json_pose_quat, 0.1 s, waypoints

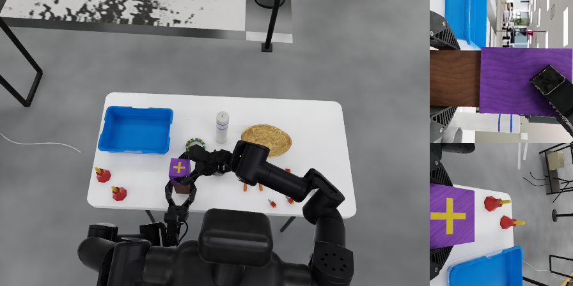R 373 202 210, -2 76 -65, 100 3 0, 73. L 377 197 90, 100 3 1, 3 -100 1, 73. Camera -26 35 1298, 44 3 -90, 9 -100 1
{"right": {"position": [0.373, 0.202, 0.210], "rotation": [0.299, -0.634, -0.652, -0.290], "gripper": 0.073}, "left": {"position": [0.377, 0.197, 0.090], "rotation": [0.006, -0.703, -0.013, -0.711], "gripper": 0.073}}

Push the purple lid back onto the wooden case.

{"right": {"position": [0.372, 0.199, 0.195], "rotation": [0.297, -0.635, -0.651, -0.291], "gripper": 0.059}, "left": {"rotation": [0.007, -0.705, -0.012, -0.709], "gripper": 0.074}}
